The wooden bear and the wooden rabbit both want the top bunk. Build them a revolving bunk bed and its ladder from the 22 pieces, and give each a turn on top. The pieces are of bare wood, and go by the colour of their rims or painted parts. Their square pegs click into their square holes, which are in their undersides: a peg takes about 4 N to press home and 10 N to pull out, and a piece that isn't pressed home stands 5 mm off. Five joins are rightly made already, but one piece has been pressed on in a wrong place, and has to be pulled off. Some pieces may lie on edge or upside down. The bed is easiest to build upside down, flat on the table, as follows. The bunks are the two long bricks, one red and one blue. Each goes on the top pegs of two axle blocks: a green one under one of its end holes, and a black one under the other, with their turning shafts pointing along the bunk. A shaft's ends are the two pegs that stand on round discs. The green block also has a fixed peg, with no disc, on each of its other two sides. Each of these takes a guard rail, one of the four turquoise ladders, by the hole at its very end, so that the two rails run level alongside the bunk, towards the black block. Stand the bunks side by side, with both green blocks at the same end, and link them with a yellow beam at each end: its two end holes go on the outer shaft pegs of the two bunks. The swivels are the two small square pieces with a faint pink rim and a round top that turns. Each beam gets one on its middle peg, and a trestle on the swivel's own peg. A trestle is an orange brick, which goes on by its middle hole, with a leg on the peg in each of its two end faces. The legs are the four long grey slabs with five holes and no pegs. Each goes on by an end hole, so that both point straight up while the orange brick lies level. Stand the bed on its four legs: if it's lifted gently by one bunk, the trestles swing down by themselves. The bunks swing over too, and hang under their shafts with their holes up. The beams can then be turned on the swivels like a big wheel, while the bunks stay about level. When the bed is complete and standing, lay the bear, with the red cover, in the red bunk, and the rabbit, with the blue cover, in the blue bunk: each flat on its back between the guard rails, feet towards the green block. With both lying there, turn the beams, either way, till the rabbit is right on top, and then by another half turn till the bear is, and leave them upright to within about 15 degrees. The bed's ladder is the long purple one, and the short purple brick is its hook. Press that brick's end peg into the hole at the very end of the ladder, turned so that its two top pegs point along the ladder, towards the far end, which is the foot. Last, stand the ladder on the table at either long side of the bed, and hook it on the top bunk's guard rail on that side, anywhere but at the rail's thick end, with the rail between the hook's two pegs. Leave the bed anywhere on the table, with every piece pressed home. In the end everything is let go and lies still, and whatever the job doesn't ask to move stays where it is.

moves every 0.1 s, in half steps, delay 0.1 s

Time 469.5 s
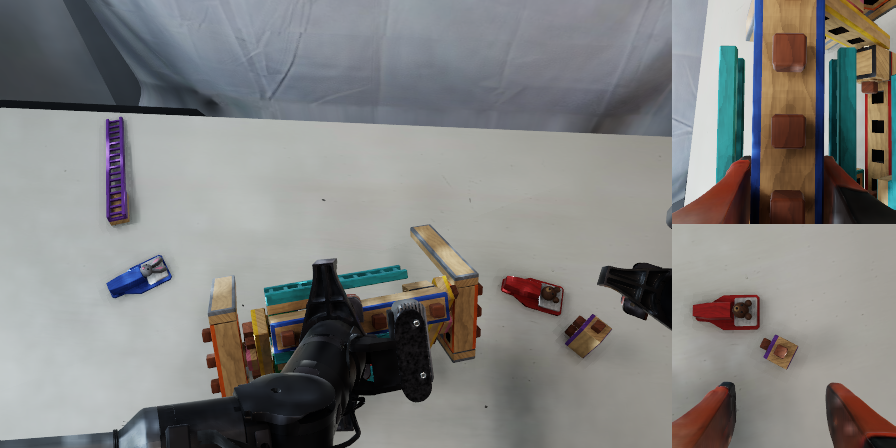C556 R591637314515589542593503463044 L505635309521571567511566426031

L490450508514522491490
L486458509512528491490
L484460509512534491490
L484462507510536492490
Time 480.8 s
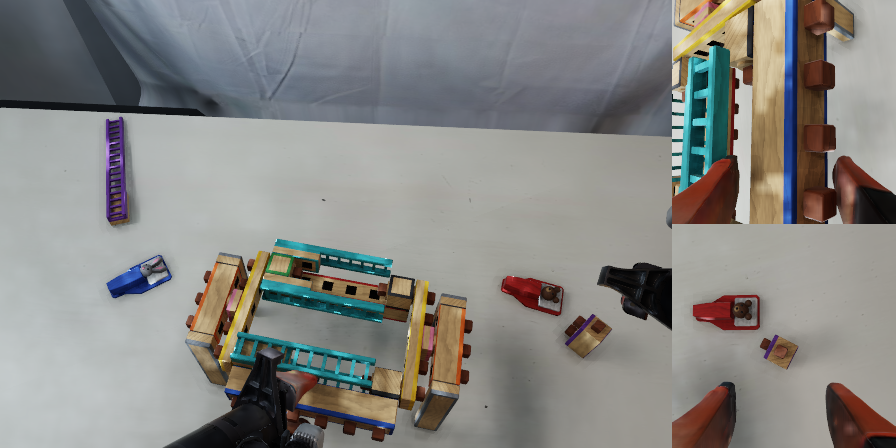C556 R591637314515589542593503463044 L492651289555565552483570430050

L449442480506492502500
L455446488506492502500
L464450492506492502500
L474464499504494502500
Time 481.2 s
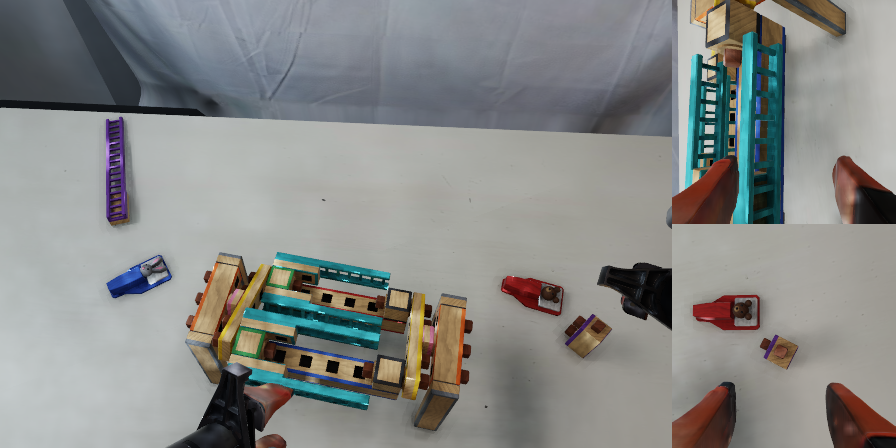C556 R591637314515589542593503463044 L486644284554565553483570431050

L484474507504494500500
L489480513504494500500
L493482512504494500500
L495482512504496498500
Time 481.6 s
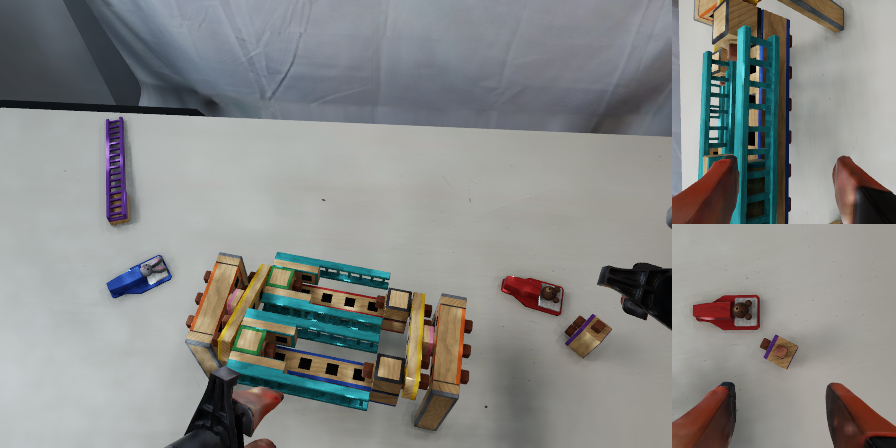C556 R591637314515589542593503463044 L484643283553566553483570431050

L495482512504496498500
L495486512
L494490510
L496496506
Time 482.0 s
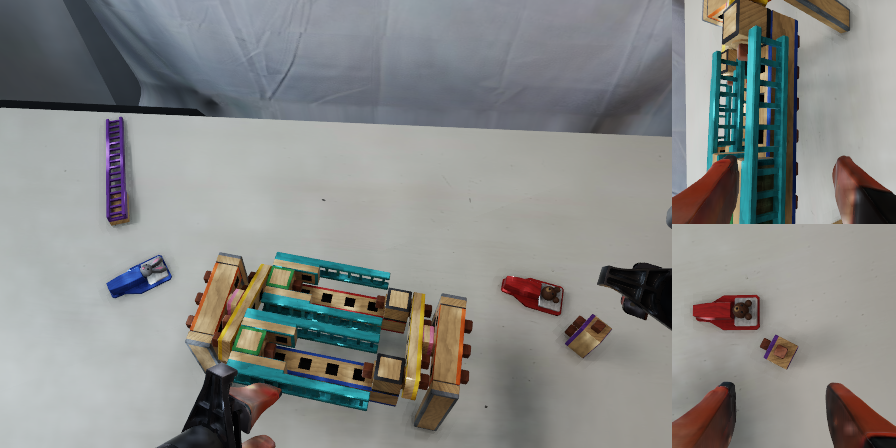C556 R591637314515589542593503463044 L484641285553564555485571431050

hold
hold
hold
L498468508496490498486
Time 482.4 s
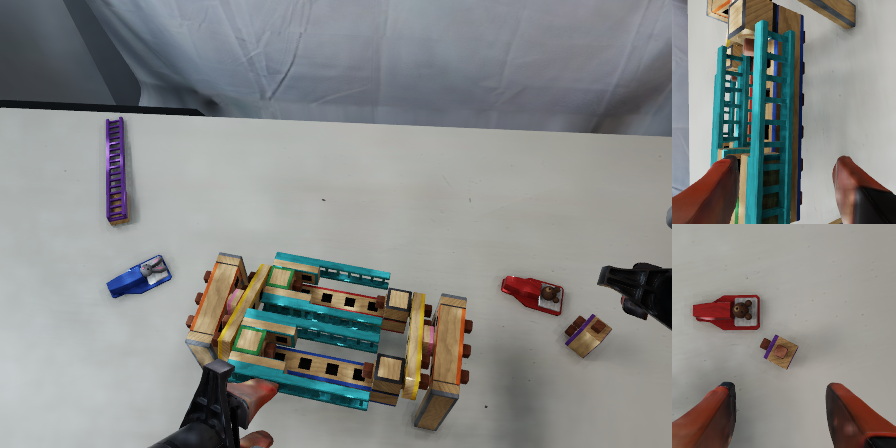C556 R591637314515589542593503463044 L484641285553564555485571431050

L495436518494482498486
L480430533480464495492
L464444542470450493500
L456472540461442490500
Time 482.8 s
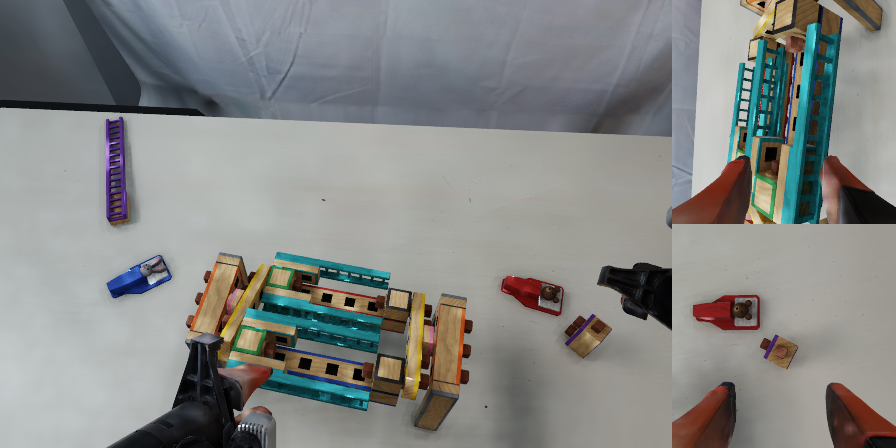C556 R591637314515589542593503463044 L481630290545567559501565424036

L456490536457440488500
L462504534457438486500
L463510532459438484500
L467514530459436482500
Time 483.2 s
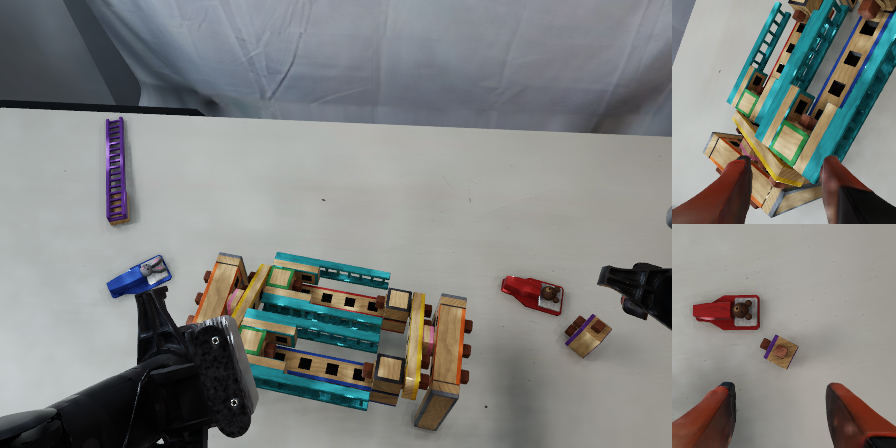C556 R591637314515589542593503463044 L474627296533575557531548418036

L467516530461436480500
L471518527461436478500
L471520527463436478500
L473520527463434478500
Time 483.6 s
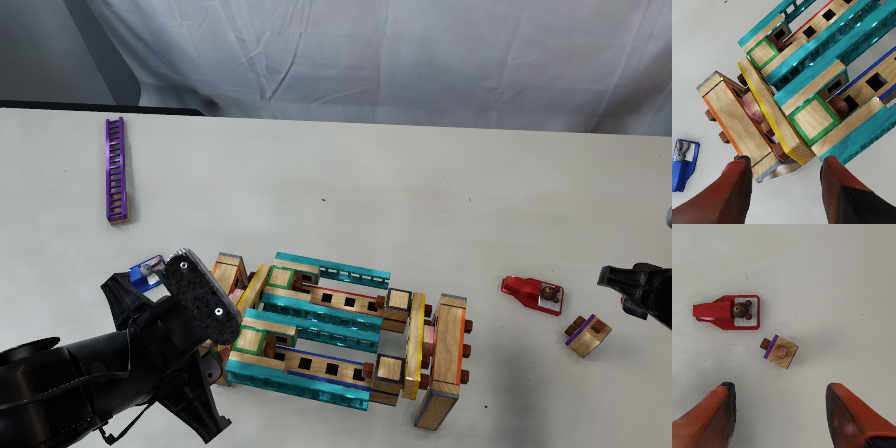C556 R591637314515589542593503463044 L468630301521585548568523430036

L475520527465434476500
L477522529465434474500
L477524529465434474500
L477524529465434474500
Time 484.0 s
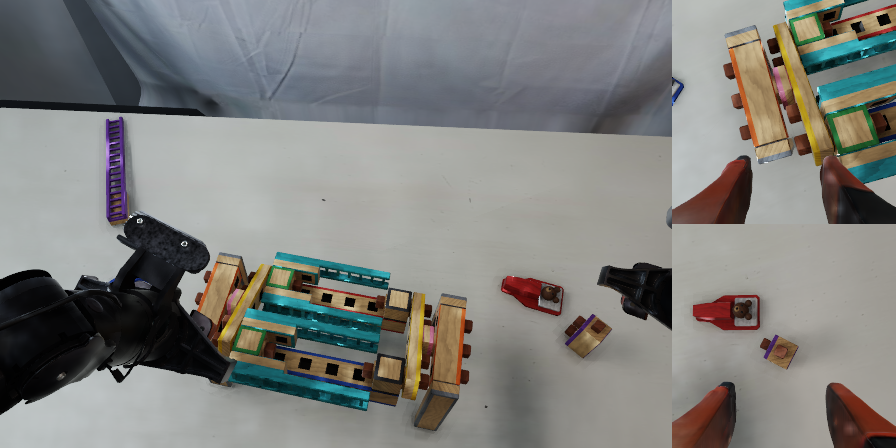C556 R591637314515589542593503463044 L463632306516590540589504455036

L477524531467434474500
L478524533467434474500
L478526535467434472500
L478526535467436472500
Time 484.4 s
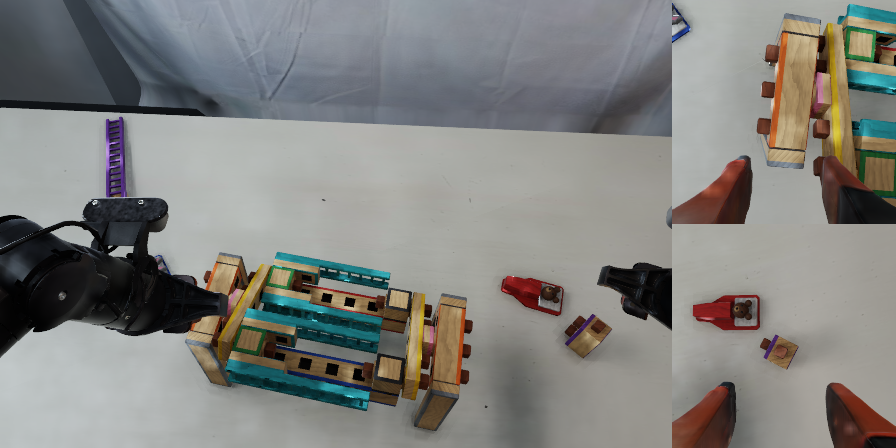C556 R591637314515589542593503463044 L458635311516594530599485493036

L476526537469436469500
L474526539469434469500
L474526539469434469500
L470528541468434467500
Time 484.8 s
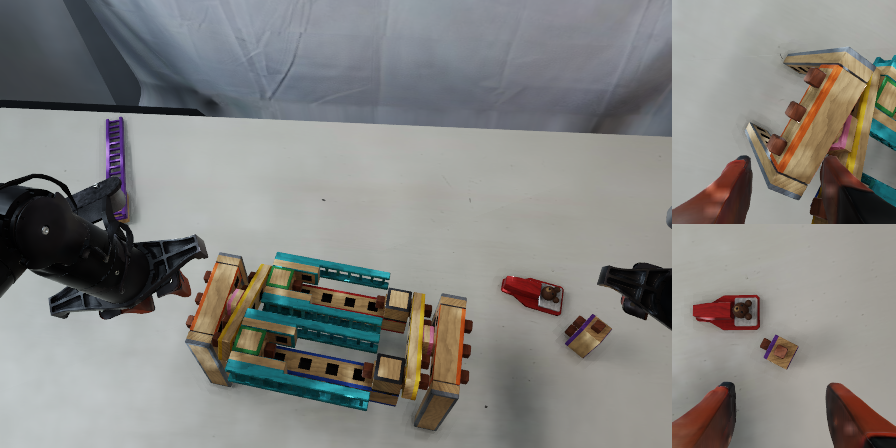C556 R591637314515589542593503463044 L453639319523595520588470538036

L468528542470434467500
L464528542472434467500
L460528544472434467500
L456528544472436465500
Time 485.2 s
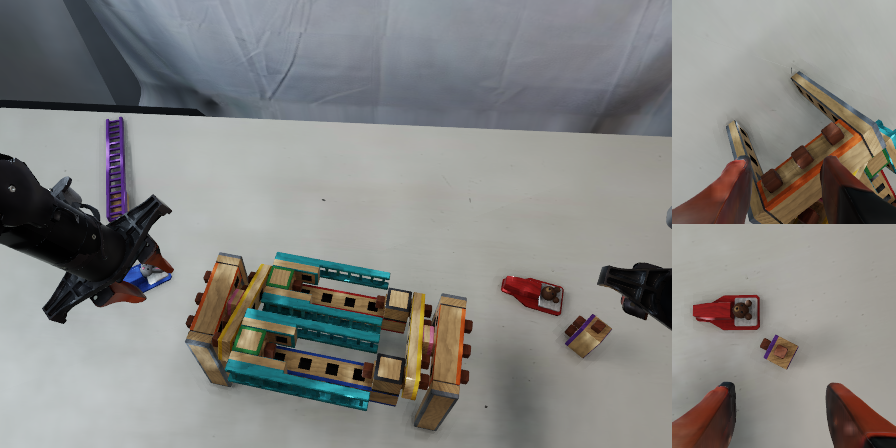C556 R591637314515589542593503463044 L446643325533593516560466572036

L454528544474436463500
L450528544474434463500
L446530545474434463500
L440532543476434463500
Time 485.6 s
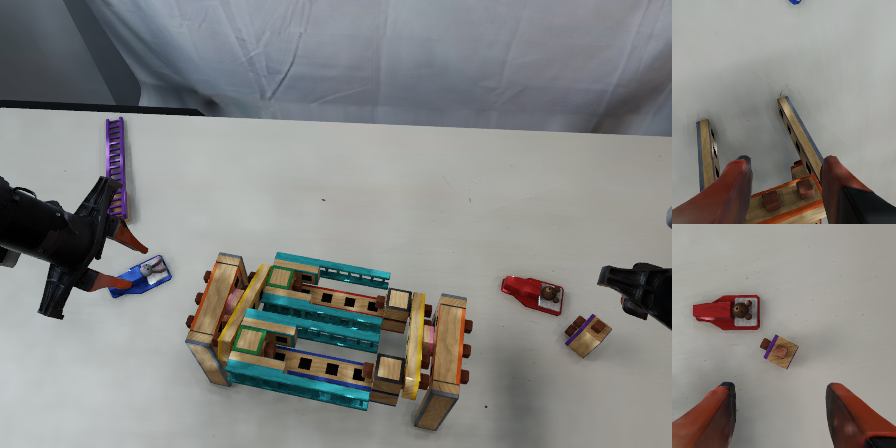C556 R591637314515589542593503463044 L436647333544588519522469593036

L436534543478434461500
L430538541478434461500
L426542541480434459500
L420554538482434459500
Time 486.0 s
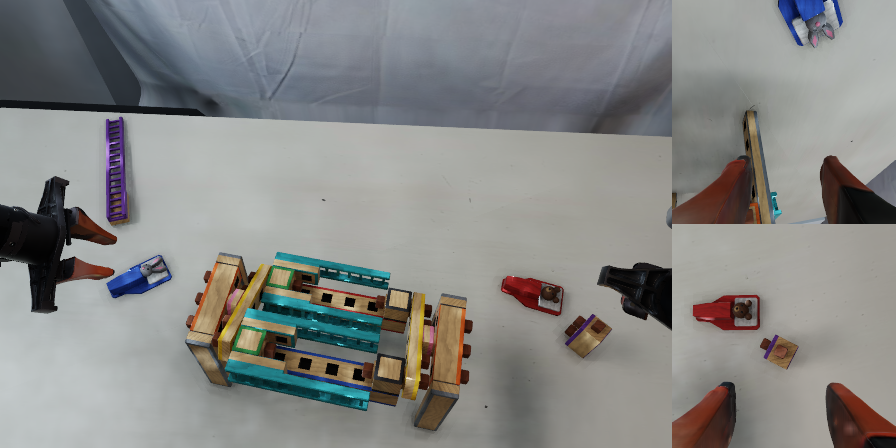C556 R591637314515589542593503463044 L426652338553581525486480597036

L414566536482434459500
L435588527486450467500
L461606516489466474500
L496600510493486486500
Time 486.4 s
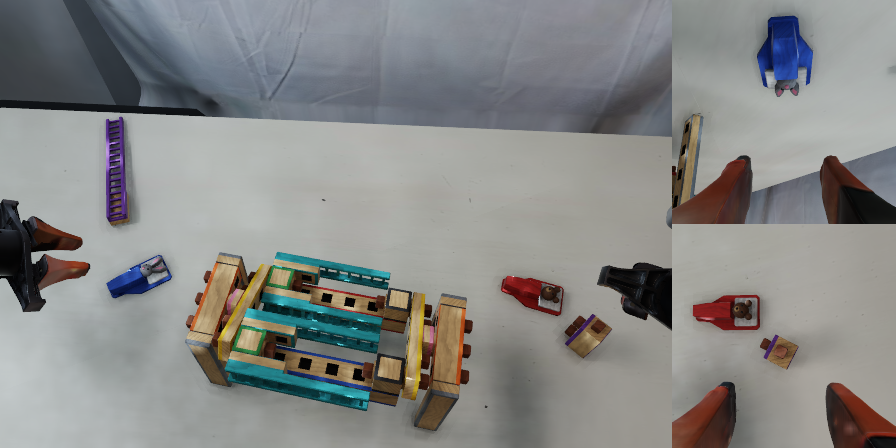C556 R591637314515589542593503463044 L413663344559572537452495587036

L519584511496494494500
L529562513
L533550514
L531540511
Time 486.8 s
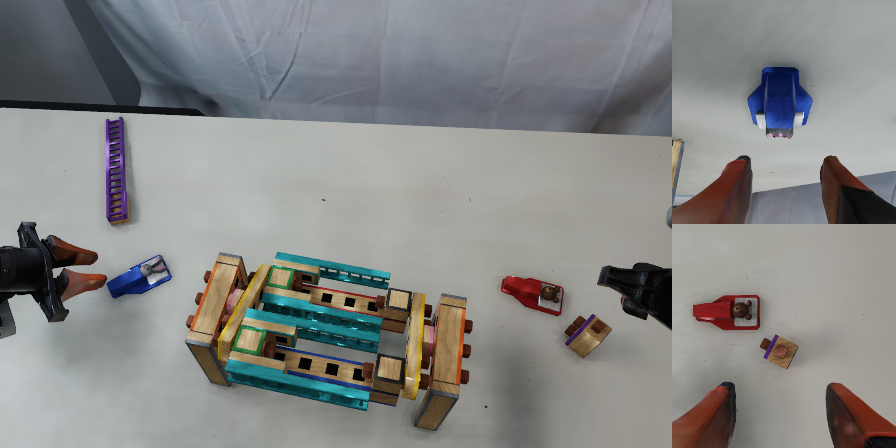C556 R591637314515589542593503463044 L414674346560571538448498585036

L526536507
L518526501
L512518497
L510514496
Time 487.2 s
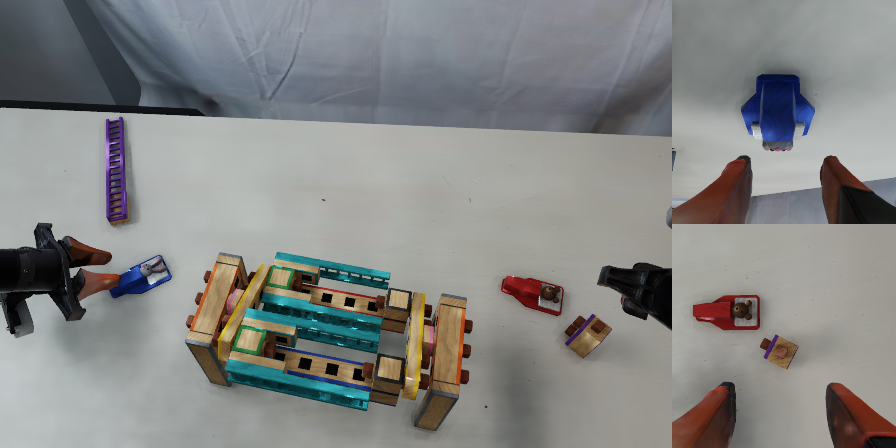C556 R591637314515589542593503463044 L417678348559570539448497585036

L510514494
L510514494
L508514494
L506510496
L504506498
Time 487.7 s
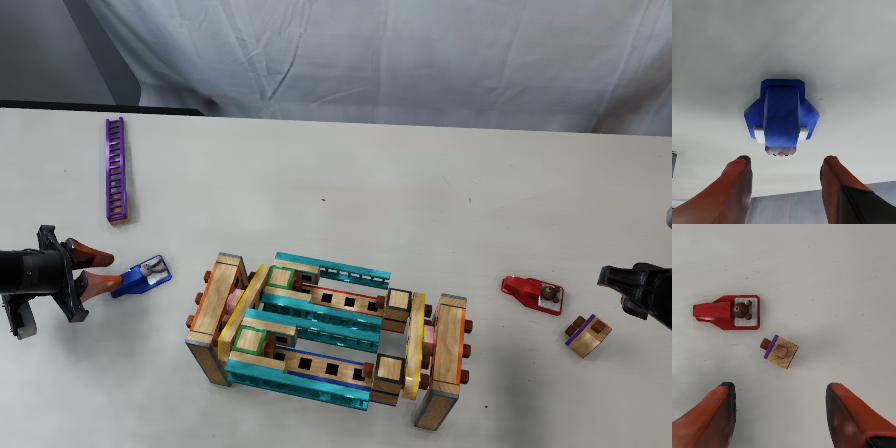C556 R591637314515589542593503463044 L417679348560571538448498585036

L502502498
hold
hold
hold
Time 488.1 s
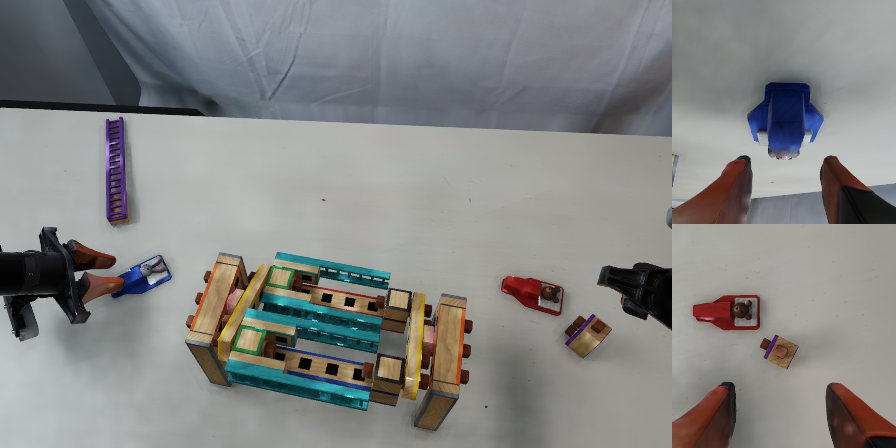C556 R591637314515589542593503463044 L418680347560571538448499585036

hold
L510512506
L521522511500502498500
L525526513
L518518509
L512514509
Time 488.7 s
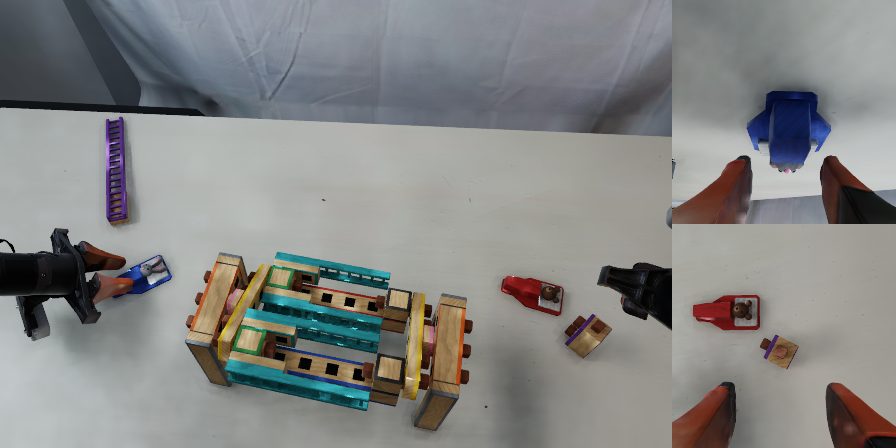C556 R591637314515589542593503463044 L421683349561570537448500586036

L510512508
L512514507
L512512507
L512512507
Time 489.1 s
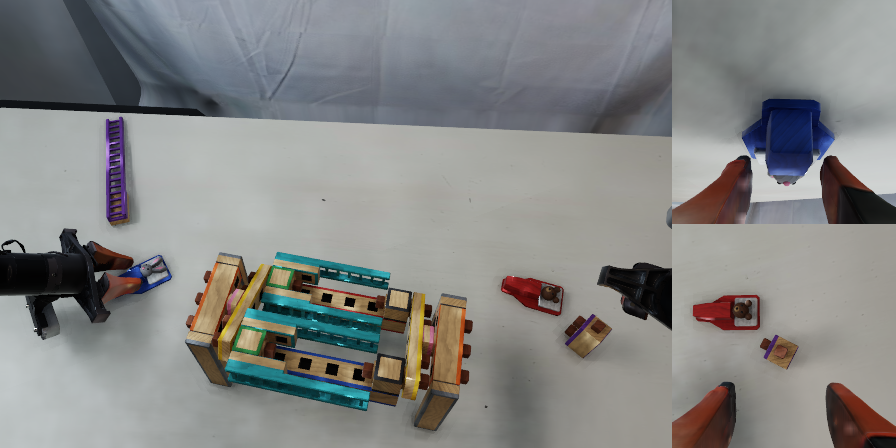C556 R591637314515589542593503463044 L423685350561570537448499586036

L508510506
L506510506
L504506504
L502502502
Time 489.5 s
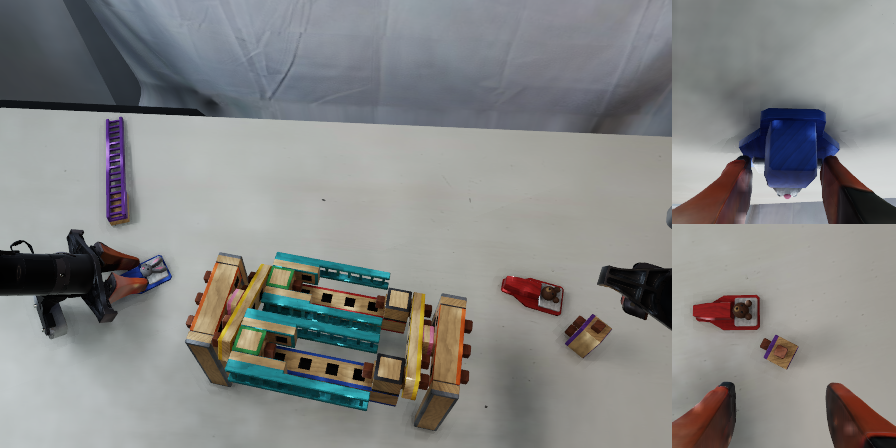C556 R591637314515589542593503463044 L424687351561570537448500586036

hold
hold
L500498500502500500464
L500498500502500500464
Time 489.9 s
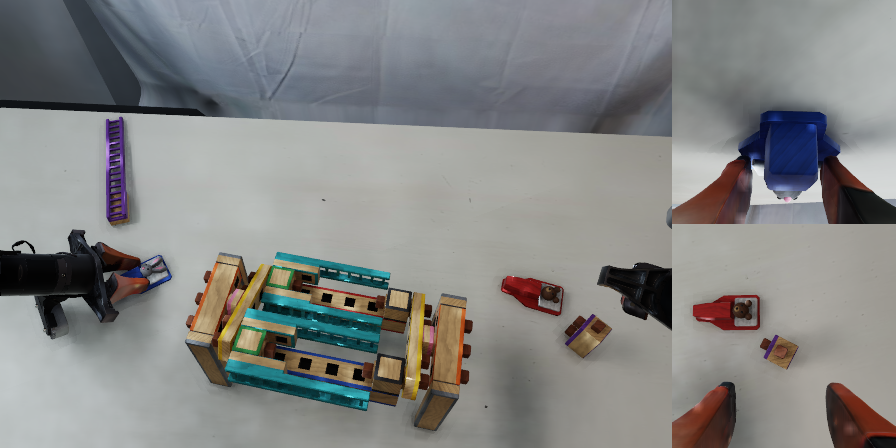C556 R591637314515589542593503463044 L424687351561570537448499586022

L500498500502500500479
L500498500500500500479
L500498500500500500479
hold
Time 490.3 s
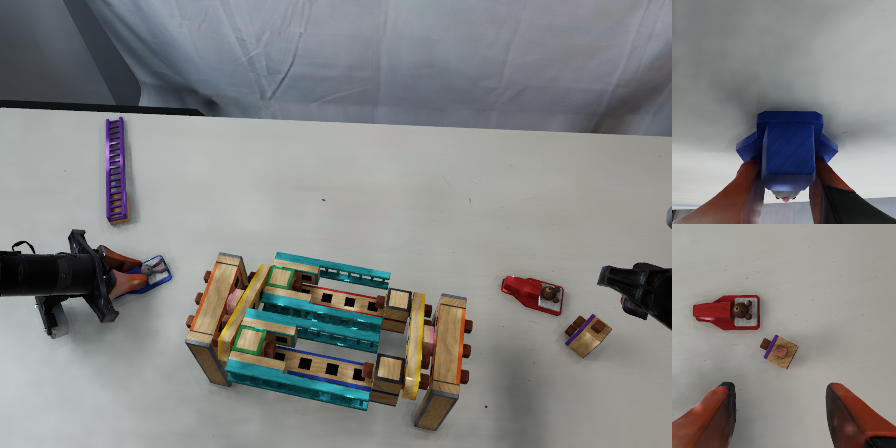C556 R591637314515589542593503463044 L424687351561570538448499586021

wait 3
L500480500
L500460500
L493428514
L489406525
L499418570500508498490
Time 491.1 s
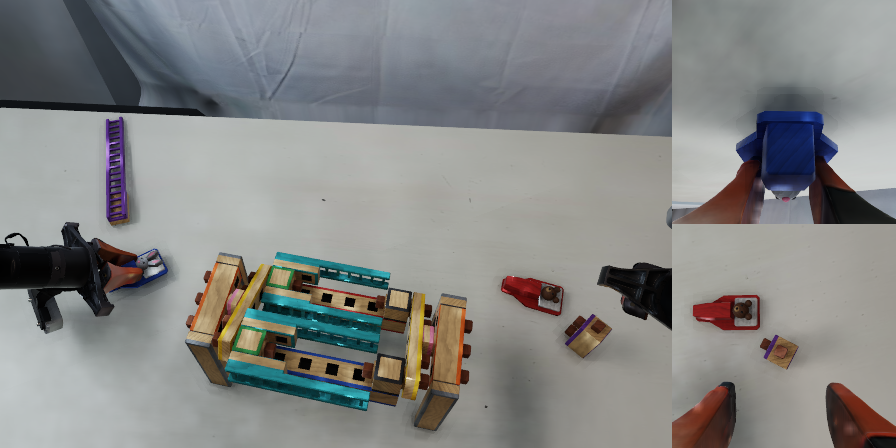C556 R591637314515589542593503463044 L423679353560570538447499585021

L513442608500514500490
L556466620500520502490
L591480610498522502490
L620482591498524500490
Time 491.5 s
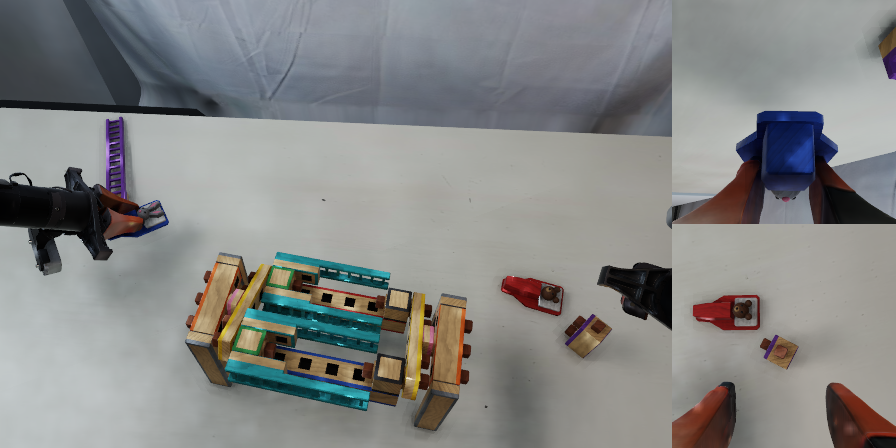C556 R591637314515589542593503463044 L427671370561570536453496588022

L634482578498524500490
L641480562500524502490
L644480549500522502490
L650480535500522502490
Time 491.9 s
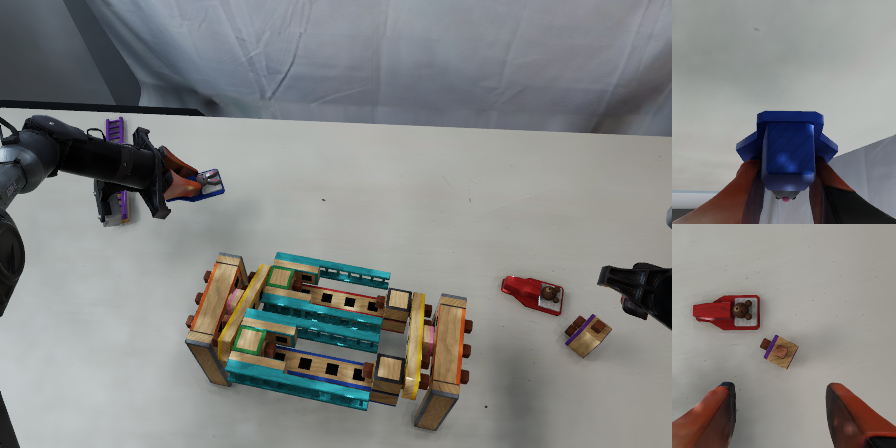C556 R591637314515589542593503463044 L452668385565571527467494594022

L651480525500520500490
L655480511500520500490
L654480503502520500490
L654482489502520500490
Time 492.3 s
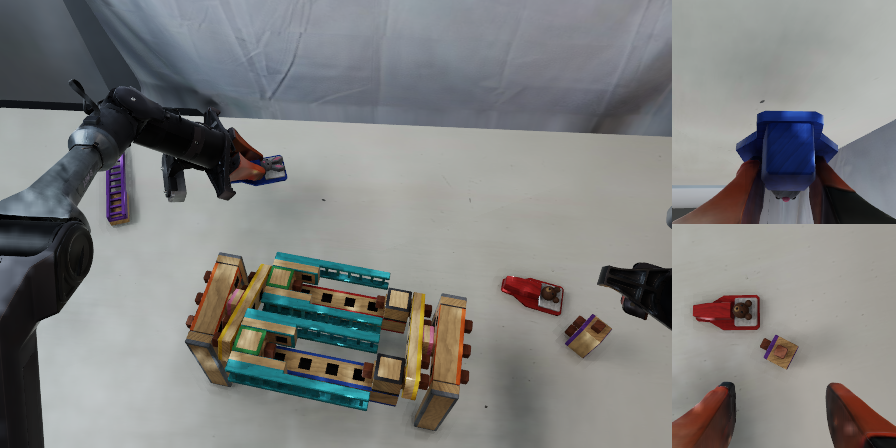C556 R591637314515589542593503463044 L475666388568571521477493597022

L653484481502518500490
L651486467500518500490
L648488459500518498490
L646492447500520498490
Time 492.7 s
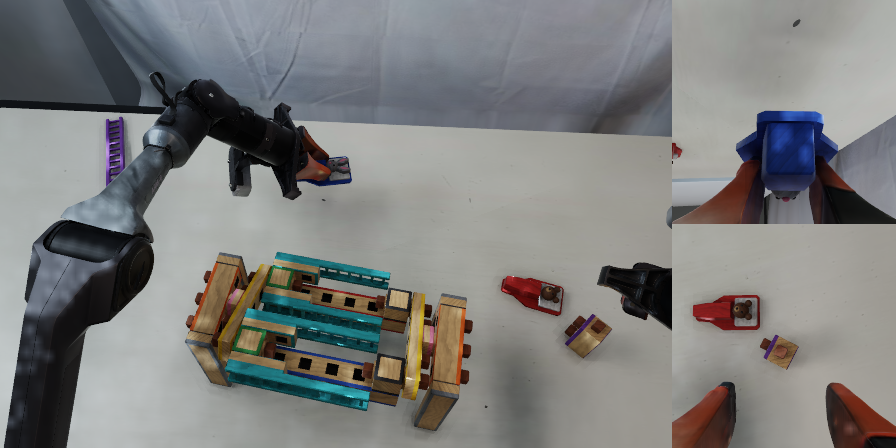C556 R591637314515589542593503463044 L501664385570570514488492599022

L641494437500520498490
L635500426500520500490
L630506418500520500490
L620522408498522500490
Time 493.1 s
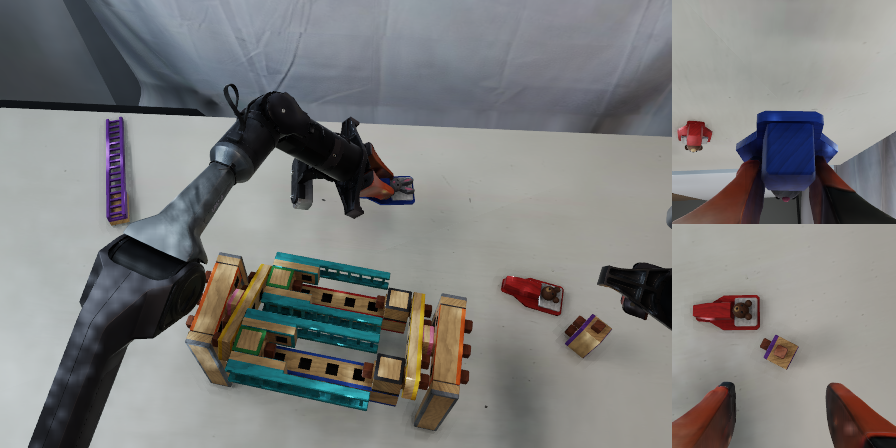C556 R591637314515589542593503463044 L525664374572569505500492600022

L608536403498524500490
L562560413496522502490
L525578427494518504490
L494574452496512504490
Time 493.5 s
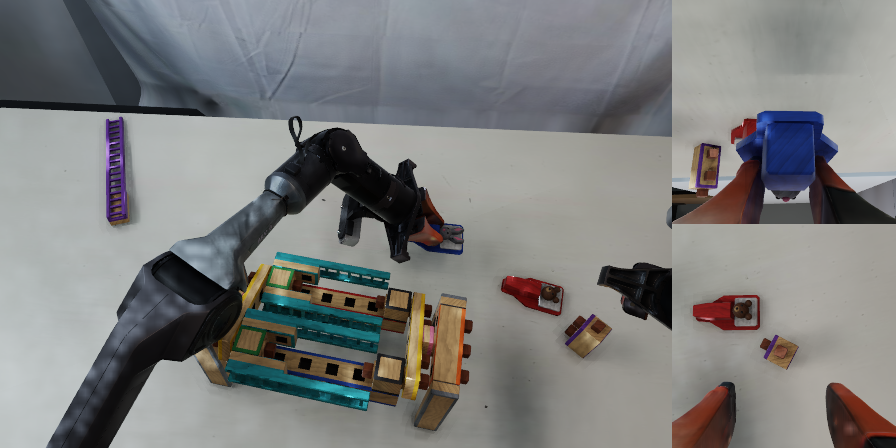C556 R591637314515589542593503463044 L541673356570571491515497599022

L477554475500508502490
L479530489
L486520497
L494514504
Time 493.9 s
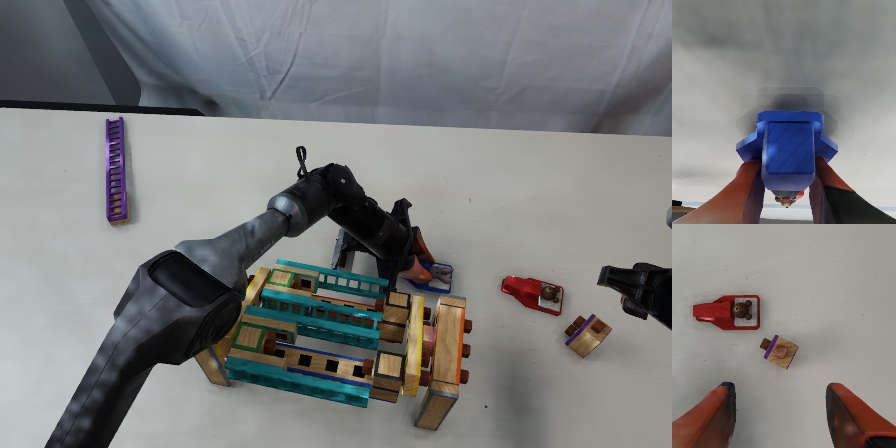C556 R591637314515589542593503463044 L537686349567573486520500598022

L498510506
L502502508
L500500508
L500498506
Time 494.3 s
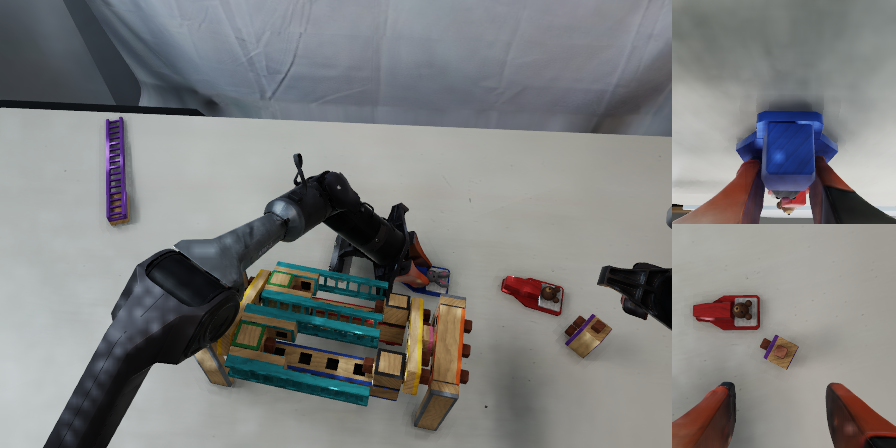C556 R591637314515589542593503463044 L537687349568572486521499598022

L500498506
L500498506
L500498506
L500498504
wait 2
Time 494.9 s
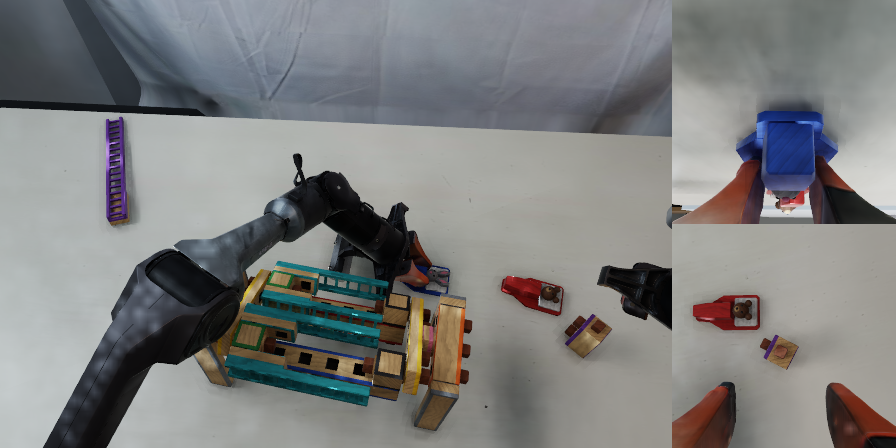C556 R591637314515589542593503463044 L537687349568572487521499598022

hold
hold
L500500500498500500514
L500500502498500500514
L500498502500500500512
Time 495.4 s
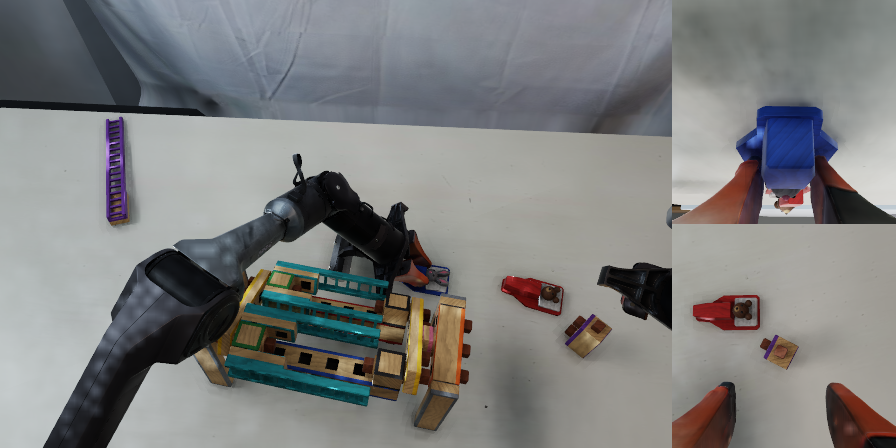C556 R591637314515589542593503463044 L537687350569572487520498598028

hold
hold
hold
hold
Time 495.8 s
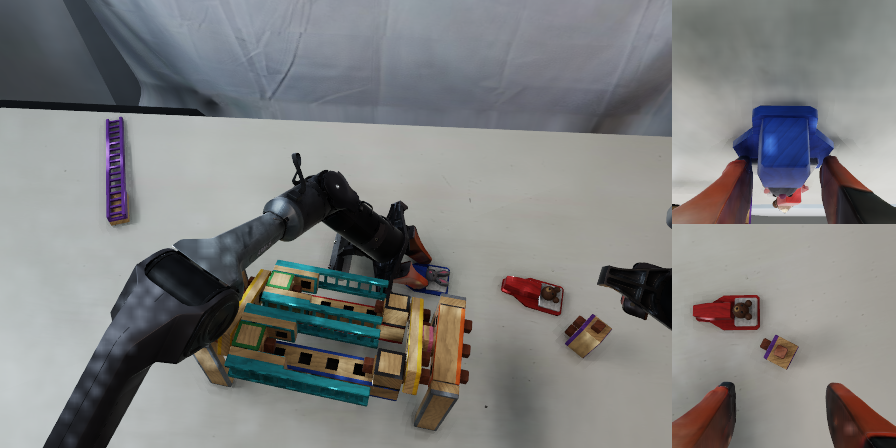C556 R591637314515589542593503463044 L537687350569571487520498598035

R487508513496486500490 L490492500
R475514525492472498490 L480482503
R458524544488452499495 L464464506
R445534557486438501500 L452448508
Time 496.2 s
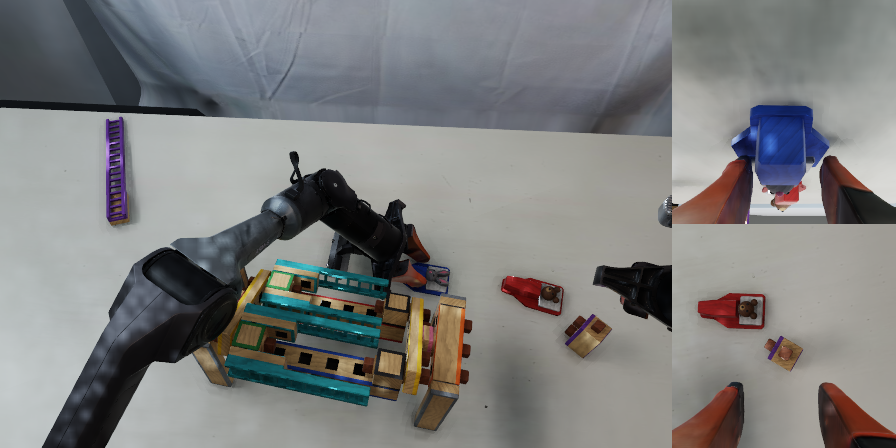C556 R589638317510591541597501474036 L535685351569571488519498598035

R435540563486430503500 L451422518498498500500
R431542565488426503500 L453406526498494500500
R427546563492424502500 L470394535498488502500
R425548562496424502500 L486382543500482502500
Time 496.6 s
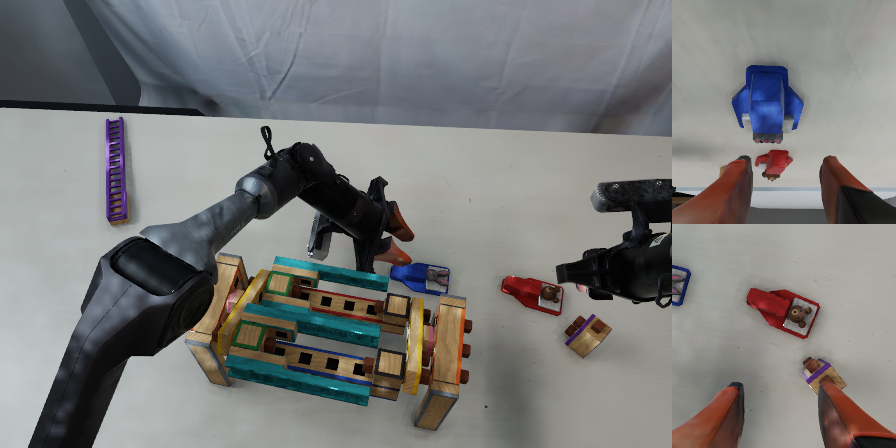C556 R578645327493594535599502514036 L528672357570571490515499599035

R421550562498424504500 L479378529508486504500
R419552560500424506500 L466378510514492505500
R415556556502424508500 L445392481524506509500
R412560554504424508500 L430406461531516511500
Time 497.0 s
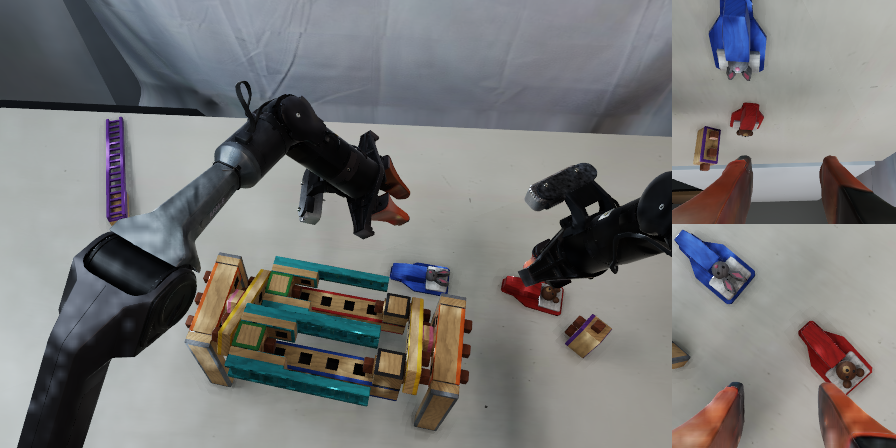C556 R566653337477593527584505554036 L525652360569572500509492599035

R410566550508424508500 L415434438535526514500
R410568546510426510500 L410454426539534516500
R412568540512430509500 L415480428541540516500
R416568536513436511500 L423498436543542516500
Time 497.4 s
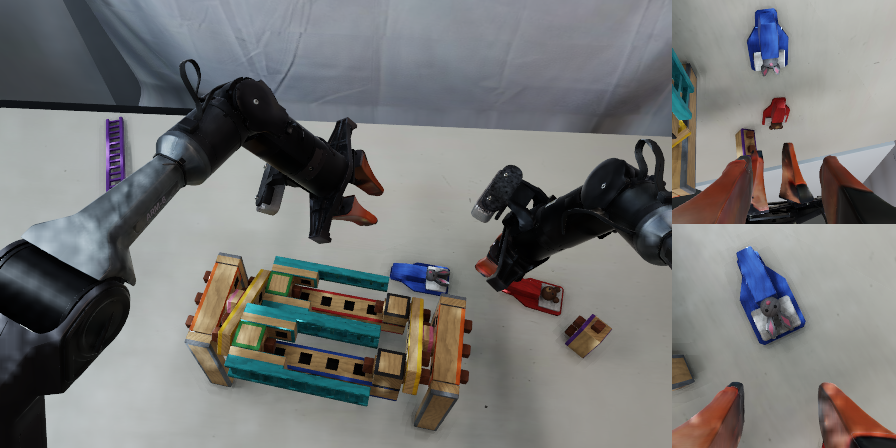C556 R552664345462591518554506584036 L511642348564577501527476593035

R427560527512446509500 L455528472537536514500
R439552519510456510500 L486552505531530513500
R451542512508466508500 L509556528520518509500
R458536510508474506500 L518556535512510505500
